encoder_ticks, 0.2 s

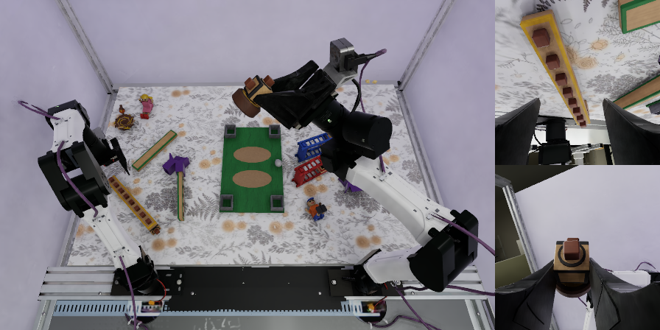R joints 36 78 71 65 -35 64, 198 -6 557, 2 73 68, 93 23 -27, 31. L joints 27 119 99 -79 6 -4, 300 435 80, -8 -16 -98, 53 -84 9, 69. Camera -169 11 944, 51 1 -86, 1 -100 -1
2453,2935,2852,2783,1648,2775,31,2352,3405,3179,1146,2120,2001,69

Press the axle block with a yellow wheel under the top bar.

2453,2935,2852,2783,1648,2775,0,2374,3470,3234,1082,2115,1953,68
